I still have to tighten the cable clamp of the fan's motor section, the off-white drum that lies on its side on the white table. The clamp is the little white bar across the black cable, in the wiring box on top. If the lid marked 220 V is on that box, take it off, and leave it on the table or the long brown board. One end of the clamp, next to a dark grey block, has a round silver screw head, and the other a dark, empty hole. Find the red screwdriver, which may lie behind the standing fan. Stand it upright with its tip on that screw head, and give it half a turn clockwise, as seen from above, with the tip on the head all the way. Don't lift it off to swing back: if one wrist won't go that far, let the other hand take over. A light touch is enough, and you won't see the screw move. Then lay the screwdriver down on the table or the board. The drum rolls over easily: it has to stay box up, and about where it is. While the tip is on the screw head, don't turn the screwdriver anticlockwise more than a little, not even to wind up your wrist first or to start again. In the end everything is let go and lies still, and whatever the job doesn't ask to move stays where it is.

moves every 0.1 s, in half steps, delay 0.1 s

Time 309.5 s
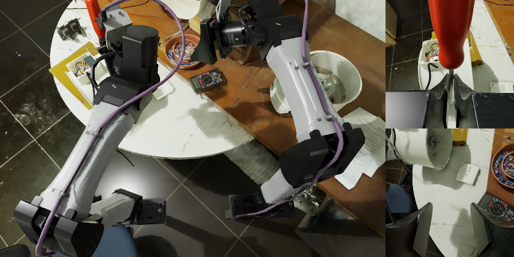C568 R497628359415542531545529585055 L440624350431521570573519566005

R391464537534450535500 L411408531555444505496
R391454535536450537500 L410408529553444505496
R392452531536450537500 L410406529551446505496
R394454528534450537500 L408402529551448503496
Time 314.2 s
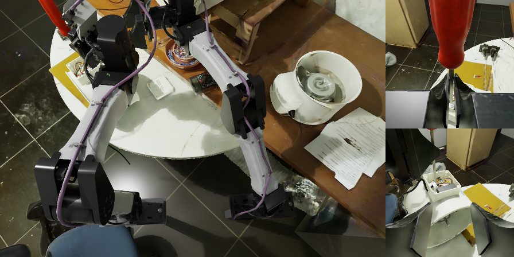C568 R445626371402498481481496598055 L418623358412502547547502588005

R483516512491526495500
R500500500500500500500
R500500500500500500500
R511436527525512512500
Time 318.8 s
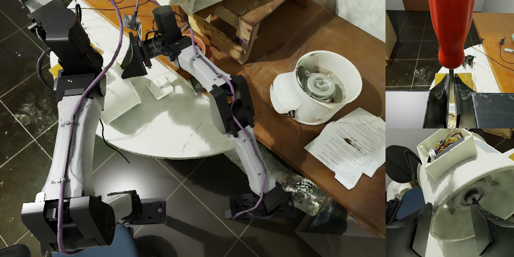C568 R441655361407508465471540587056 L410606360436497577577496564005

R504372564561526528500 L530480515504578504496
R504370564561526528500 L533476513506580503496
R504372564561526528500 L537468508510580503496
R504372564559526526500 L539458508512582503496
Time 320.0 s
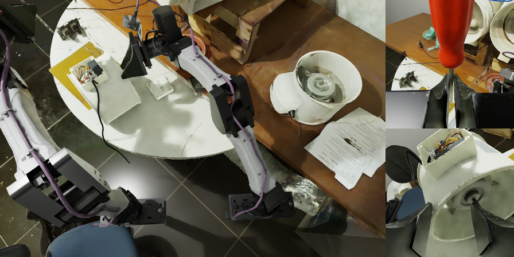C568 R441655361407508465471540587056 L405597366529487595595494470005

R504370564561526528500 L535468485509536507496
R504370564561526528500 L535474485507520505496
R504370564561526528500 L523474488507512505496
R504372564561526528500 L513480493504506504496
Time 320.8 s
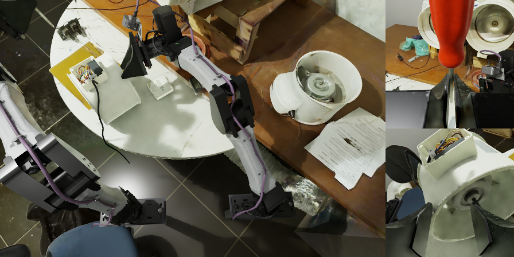C568 R441655361407508465471540587056 L409593364545484588589498454005

R504372564559526526500
R504370564561526528500
R504370564563528530500
R506370564567532532500
R506370564569534531500
R506366566574536533500
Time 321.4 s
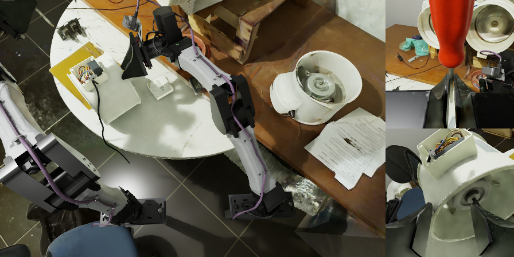C568 R441656360406508466471541587057 L409593364545484588589498454005

R505362572578538535500
R503360574580540536500
R504358578582542536500
R502356580582542536500
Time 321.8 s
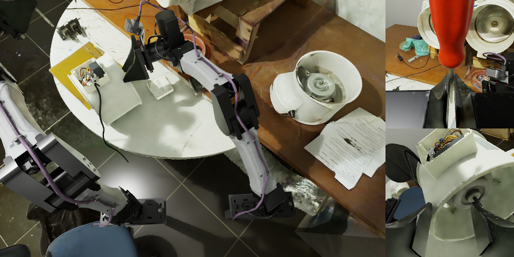C568 R442656359406507467472536589057 L409593364545484588589498454005

R502356580582544536500
R502356580582544536500
R504358578582544536500
R504358578582544536500
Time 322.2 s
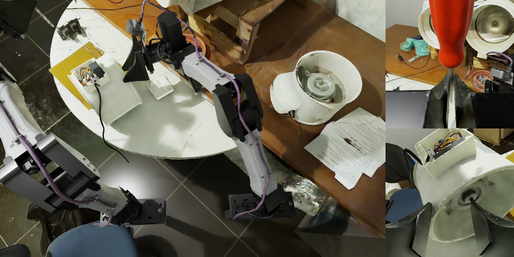C568 R442655359404507471474529592057 L409593364544484588589498455005

R504358578582544536500
R504356578582544536500
R504358578580544536500
R505358576578544537500
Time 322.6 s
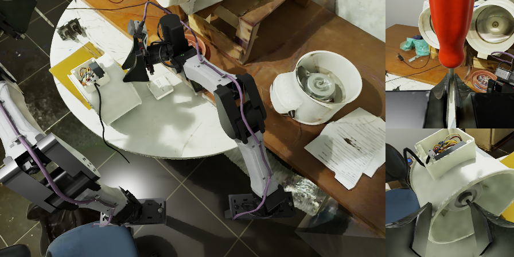C568 R442654359403505475477520595057 L409593364544484588589497455005

R507360574578544537500
R507360574576544535500
R509362571574544535500
R511364569572544533500
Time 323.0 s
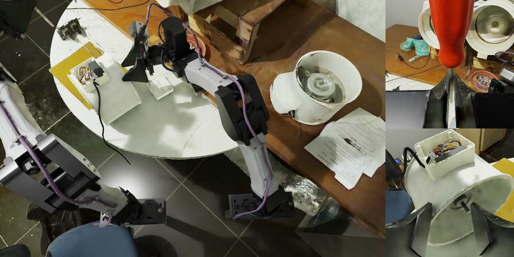C568 R442653360402503481481509598056 L409593364544484588589498455005

R512366565565538532500
R514370563559534528500
R516370563555532527500
R518372561551530525500
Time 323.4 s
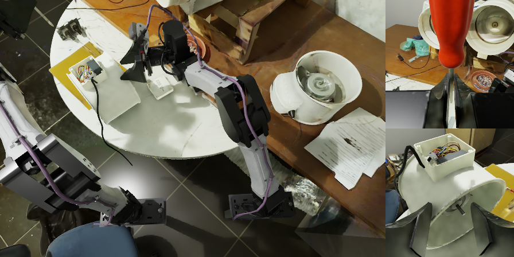C568 R441653361401502485485502599056 L409593364544484588589498455005

R520372558549530523500
R522374556547528524500
R522374556547528524500
R523376554544526522500
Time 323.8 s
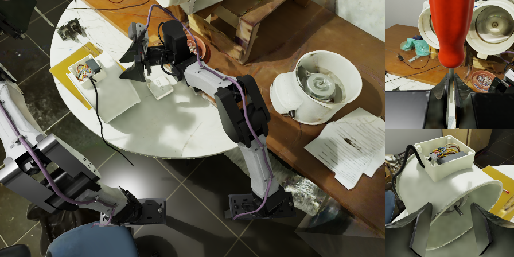C568 R440652361401501487487500599056 L409593364544484588589498455005

R523376552544526522500
R523376554544526522500
R523370552544526522500
R523366552544526522500
R523360552544526522500
R523352554544526522500
R523346554544526522500
R523338552544526522500
R523332552545526524500
R523326552547526524500
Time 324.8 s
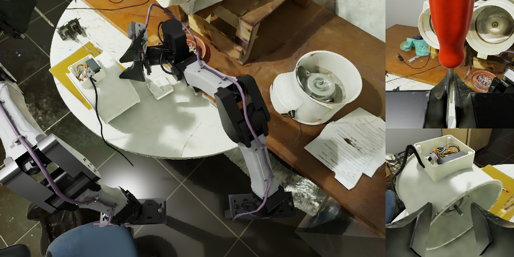C568 R440652362401503487487501599056 L409593364544484588589498455005

R523318552547526526500
R523312550549524527500
R523304550551524529500
R523296548553524529500
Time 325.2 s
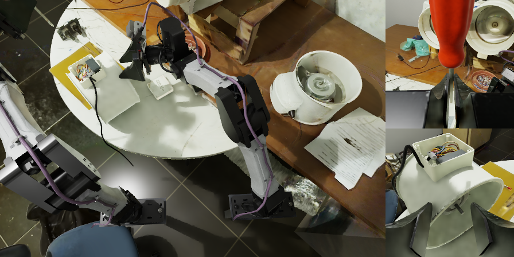C568 R440652362401505488488504599056 L409593364544484588589498455005

R523296548555522531500
R523296546557522533500
R525296546558522535500
R524296544558520535500
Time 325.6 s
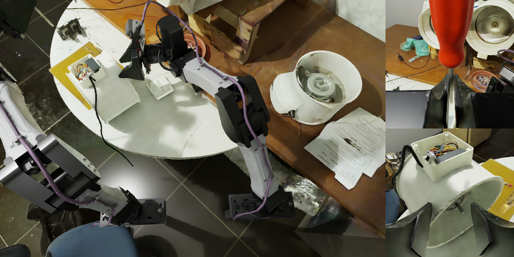C568 R440652362401506488489506599056 L409593364544484588589498455005

R524296544560522534500
R522296542560520534500
R522296542560520534500
R524296544558522535500
R524288544558522535500
R524280544560522534500
R524272544560522534500
R526262542560520534500
R526254540562520536500
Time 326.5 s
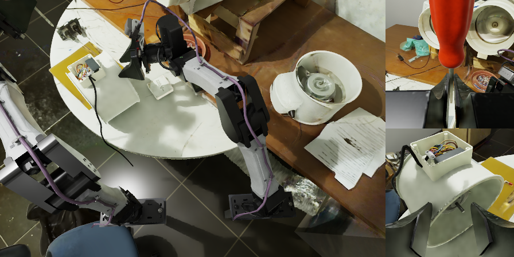C568 R440653363401508489490509599056 L409593364544484588589498455005

R526248536562518538500
R527240533564518540500
R527232532566516542500
R529226529568514542500
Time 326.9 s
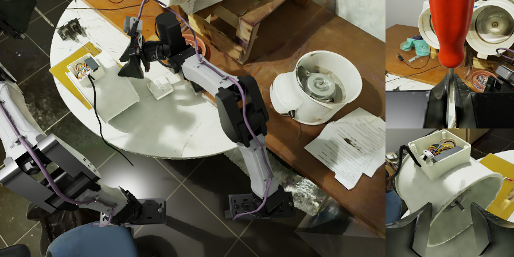C568 R439653364401511491492512599056 L409593364544484588589498455005

R529218525569514544500
R531210525571514543500
R530204523573512545500
R530198521575512547500
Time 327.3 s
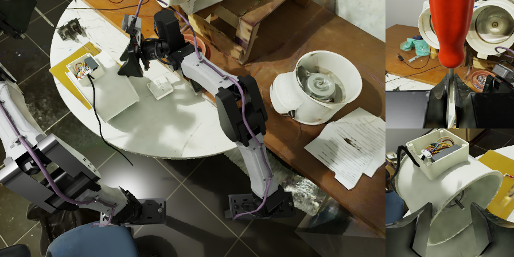C568 R439652365401513492494515599056 L409593364544484588589498455005

R532196517577510549500
R534200515575510549500
R533204513575510549500
R533208513577510549500
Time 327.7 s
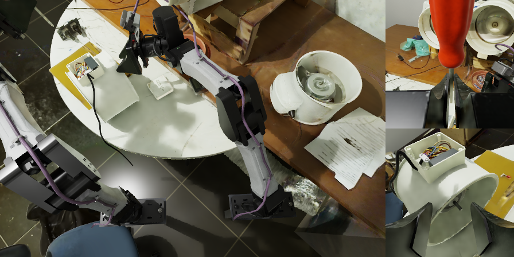C568 R439650366401514493495515599056 L409593364544484588589498455005

R533210513575508549500
R533208511577508549500
R533208511577508551500
R533218509575508549500
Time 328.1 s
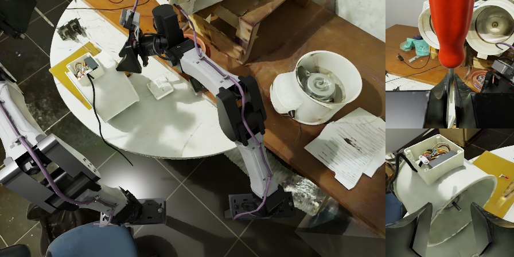C568 R439648367401513494496512599056 L409593364544484588589498455005

R532234501571506545500
R525248490567504544500
R518270476562500538500
R513300469553500533500
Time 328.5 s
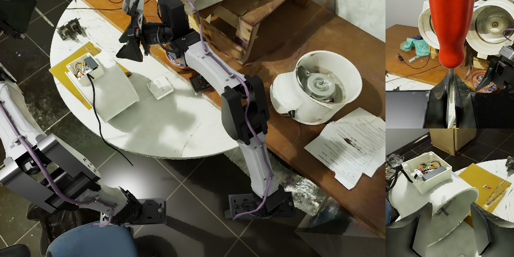C568 R442635371400506499499500600056 L409593364544484588589498455005

R511342471543498528500
R508388475532498521500
R504430483524498516500
R499464492513498509500
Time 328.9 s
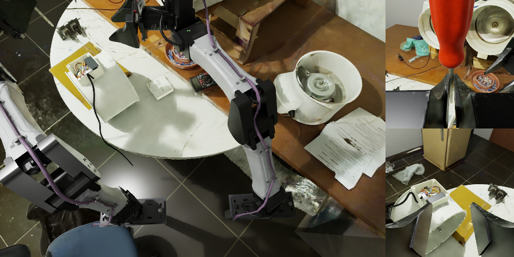C568 R443616369400496499499484599056 L409593364544484588589498455005

R500486496507498505500
hold
hold
R500506498
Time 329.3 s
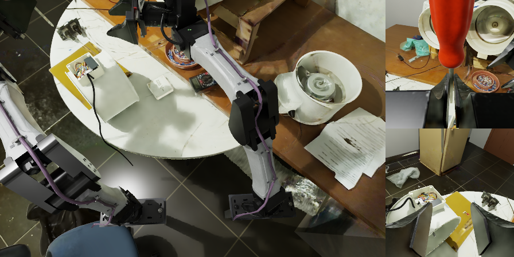C568 R443614369400493498500479598056 L409593364544484588589498455005

R500508498
R500510498
R500510500
R500510500
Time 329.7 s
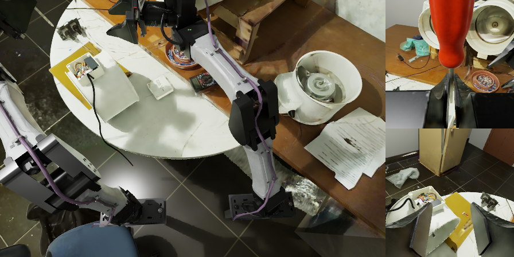C568 R443613369400493498500479598056 L409593364544484588589498455005

R500508500
R500508500
R500506500
R500504500
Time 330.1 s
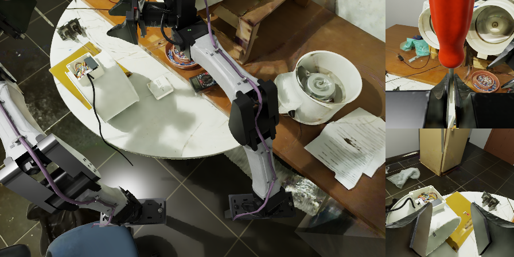C568 R443614369400493498500480598056 L409593364544484588589498455005

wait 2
R497504508500504498500
R496504518500508498500
R495504529500512498500
R494504537500516498500
R490506545500518500500
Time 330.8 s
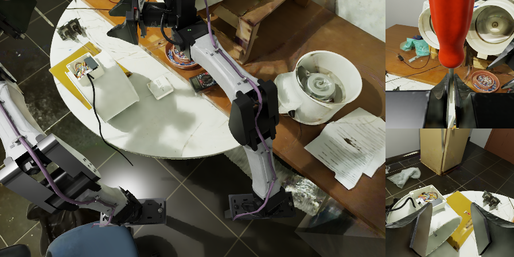C568 R443613369400493499501480598056 L409593364544484588589498455005

R489516551500520498500
R488528557498522496500
R484540564495522494500
R481554568493522495500
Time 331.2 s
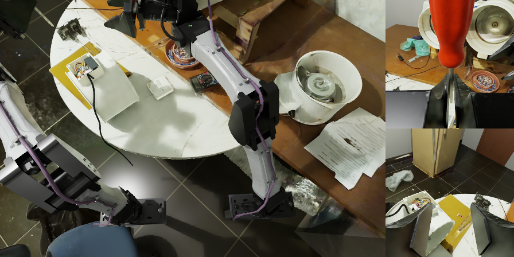C568 R444608372401491505507478597056 L409593364544484588589498455005

R481562570493522493500
R482562558493518493500
R485554548493514493500
R488548537495512494500
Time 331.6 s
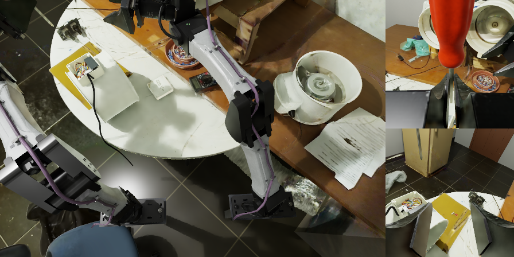C568 R443610376401492511513480597056 L409593364544484588589498455005

R487544533497510494500
R487544531497508494500
R487544529497508494500
R488542525495506494500
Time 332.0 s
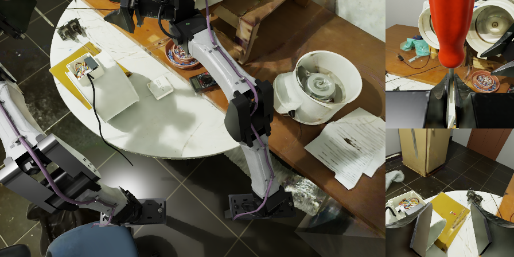C568 R442611378401492514515479597056 L409593364544484588589498455005

R492534517495504494500
R495516507
R498496498
R499486494
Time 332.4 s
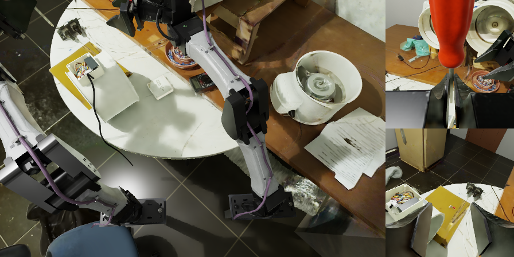C568 R441617381401496516517482597056 L409593364544484588589498455005

R497488494
R499490494
R500494496
R500496496
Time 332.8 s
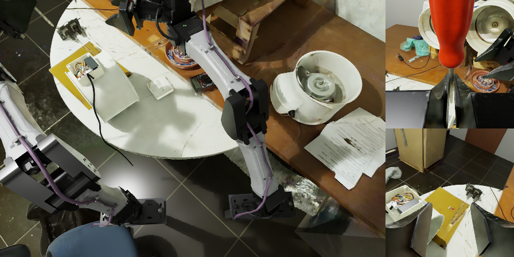C568 R441616381401495516517481597056 L409593364544484588589498455005

R502496498
R502496498
R502496498
R500496496
R500496496
R500498498
R500496498
R500498498
R500496498
hold
R499508492496496500500
R499518486490494499500
R498530480486492497500
R498538476482490498500
R499534470482488498500
R501520466484486502500
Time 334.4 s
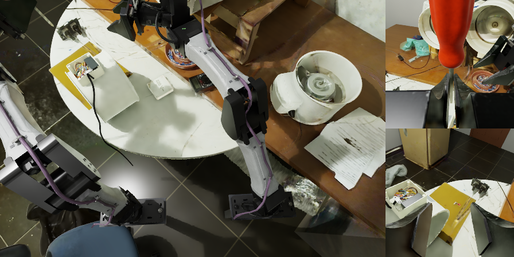C568 R440624380401500514514489598056 L409593364544484588589498455005

R500510464486486501500
R502504464486486503500
R502500462486486503500
R502502462486486503500
